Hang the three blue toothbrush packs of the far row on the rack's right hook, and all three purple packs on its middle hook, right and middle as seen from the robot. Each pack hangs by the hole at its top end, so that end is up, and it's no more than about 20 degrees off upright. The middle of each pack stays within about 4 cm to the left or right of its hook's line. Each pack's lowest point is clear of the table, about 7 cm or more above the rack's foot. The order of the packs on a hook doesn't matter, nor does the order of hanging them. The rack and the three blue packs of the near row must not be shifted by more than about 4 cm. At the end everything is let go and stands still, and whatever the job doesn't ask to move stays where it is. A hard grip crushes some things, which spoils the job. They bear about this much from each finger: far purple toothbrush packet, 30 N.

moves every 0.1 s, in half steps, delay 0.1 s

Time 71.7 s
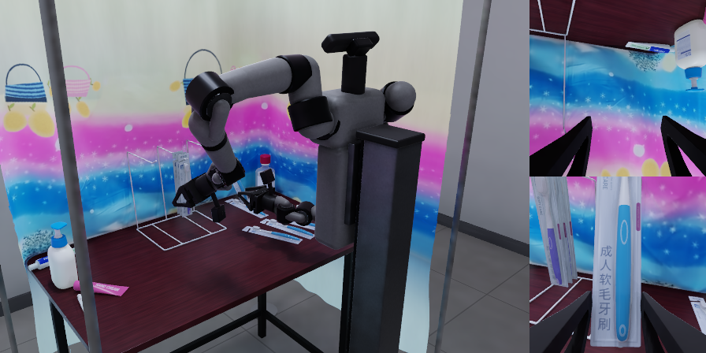C519 R482648652418492557557498582039e597632595 L439632594425557534458500409055e474540516

R495508503
R494502508
R494500508502498504500e487502494
R494500508e487502497
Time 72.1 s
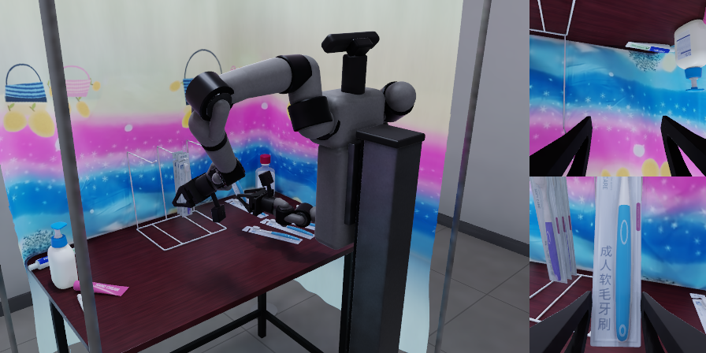C519 R481650653418492557557498582039e596633595 L439632594425557534458500409055e474540516

R493504505
R493506502
R493502505503498503500
R492500506
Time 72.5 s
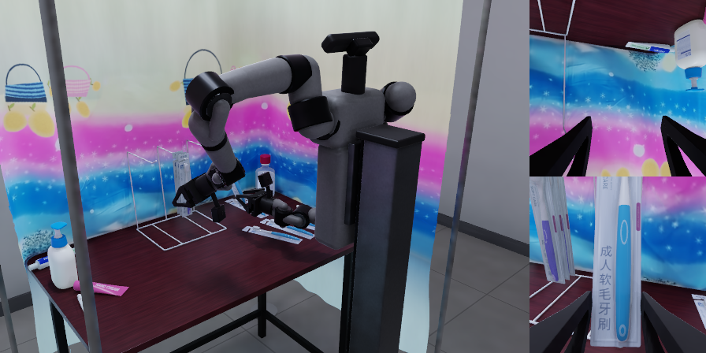C519 R480652654418491556556498583039e594633595 L439632594425557534458500409055e474540516

R494504508
R492502506
R494502508500498503500
R494504508e487502497
